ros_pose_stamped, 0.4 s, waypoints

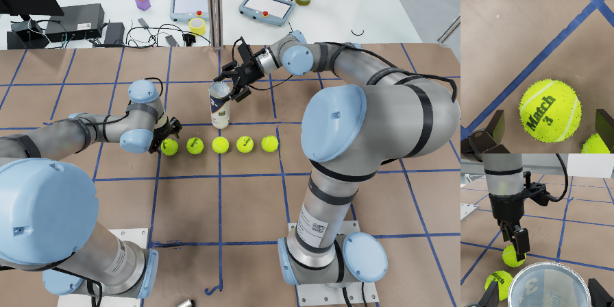R 552 -7 208, -24 86 -45, 96 27 0, 87. L 427 193 54, 0 0 -100, 71 -71 0, 87. Camera -27 -24 888, 44 -2 -90, -4 -100 1
right_pose: {position: {x: 0.5516, y: -0.0066, z: 0.2085}, orientation: {x: -0.517, y: -0.678, z: -0.316, w: 0.417}}
right_gripper: {position: 0.0870}
left_pose: {position: {x: 0.4274, y: 0.1934, z: 0.0536}, orientation: {x: 0.924, y: 0.383, z: -0.001, w: 0.001}}
left_gripper: {position: 0.0875}

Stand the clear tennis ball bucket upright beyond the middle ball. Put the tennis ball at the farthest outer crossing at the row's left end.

right_pose: {position: {x: 0.5547, y: -0.0187, z: 0.2360}, orientation: {x: -0.517, y: -0.678, z: -0.316, w: 0.416}}
right_gripper: {position: 0.0876}
left_pose: {position: {x: 0.4288, y: 0.1936, z: 0.0864}, orientation: {x: 0.924, y: 0.382, z: 0.001, w: 0.002}}
left_gripper: {position: 0.0873}
